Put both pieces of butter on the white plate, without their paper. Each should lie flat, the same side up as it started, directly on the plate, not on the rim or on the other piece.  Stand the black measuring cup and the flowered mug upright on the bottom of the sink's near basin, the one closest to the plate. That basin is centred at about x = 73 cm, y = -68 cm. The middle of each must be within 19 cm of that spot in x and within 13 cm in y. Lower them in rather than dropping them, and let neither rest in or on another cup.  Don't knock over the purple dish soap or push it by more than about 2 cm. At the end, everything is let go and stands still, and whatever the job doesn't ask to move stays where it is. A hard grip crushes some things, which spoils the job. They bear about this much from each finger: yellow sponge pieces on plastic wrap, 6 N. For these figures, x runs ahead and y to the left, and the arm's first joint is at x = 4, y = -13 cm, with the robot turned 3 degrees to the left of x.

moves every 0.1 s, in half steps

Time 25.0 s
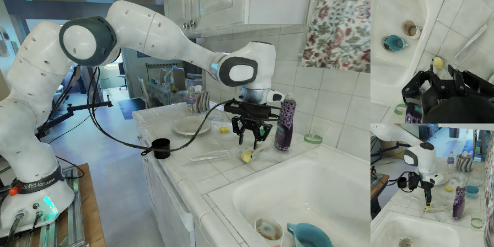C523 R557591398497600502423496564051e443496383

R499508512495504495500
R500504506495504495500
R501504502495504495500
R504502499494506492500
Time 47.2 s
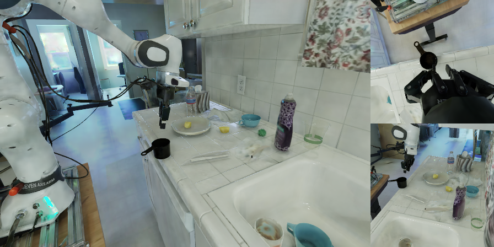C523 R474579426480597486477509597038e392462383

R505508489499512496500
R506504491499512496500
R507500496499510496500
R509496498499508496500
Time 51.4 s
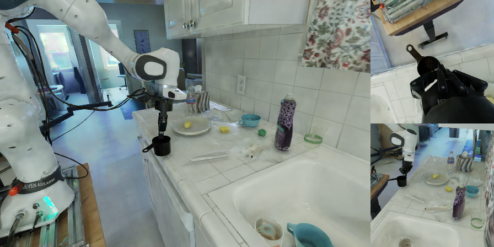C523 R472589423481597486483511598005e394463383

R498454501
R496466501
R495472503
R497474503
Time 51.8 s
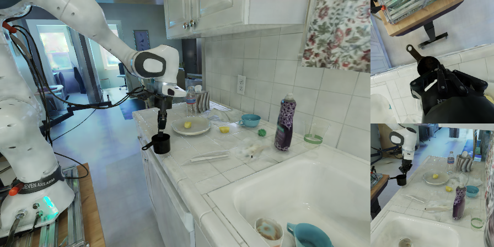C523 R472587422481597486483511598005e392462382

R499476504
R499480504
R499488502
R498496501
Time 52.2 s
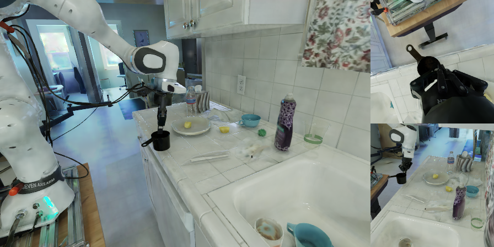C523 R472583423481597486483511598005e391462382

hold
R499504502
R499506502
R499506502
R499506502
R499506502
R499506502
R500504500
R500504500
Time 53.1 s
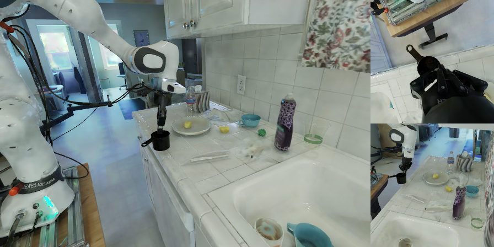C523 R472584423481597486482511598005e391462382

hold
hold
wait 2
R522488481501490498495
R541476461501480498495
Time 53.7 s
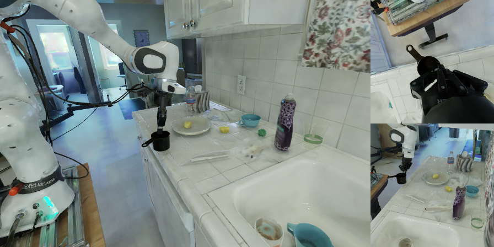C523 R472584422481597486480510597005e391462382

R544474458501482498495
R556468445499478498495
R563468434496474499495
R569466427496468501495
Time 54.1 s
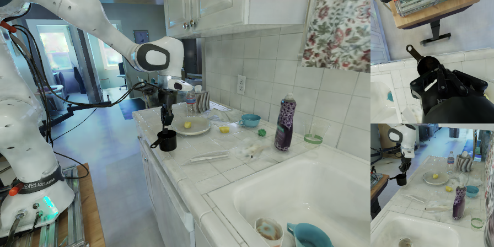C523 R479580416484598486469509595005e392462381

R558472439496474501495
R562476438496474501495
R565480437494472500495
R573480428494468500495
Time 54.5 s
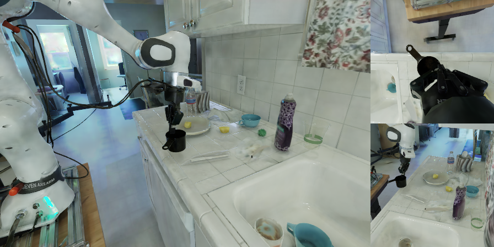C523 R487577407486598484456508589005e394462380

R562484440494474500495
R564486438494474500495
R569488436494470500495
R577488429494466500495
